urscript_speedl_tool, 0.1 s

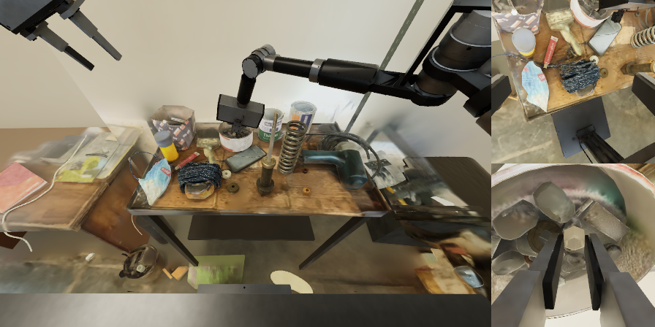R -43 421 558, -20 93 31, -97 -22 3, 13. L -292 106 379, 35 89 29, 93 -29 -24, 82. Base. Head 0 48. Camera 496, 0 74 67, 100 0 0

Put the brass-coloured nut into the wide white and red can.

speedl(in_tool([0.005, 0.000, 0.002, 0.00, 0.00, 0.00]), a=5) # right
rq_move(180) # right
speedl(in_tool([0.000, 0.000, 0.000, 0.00, 0.00, 0.00]), a=5) # left
rq_move(1) # left
set_base([0.000, 0.000, 0.00])
set_head([0.00, 0.00])
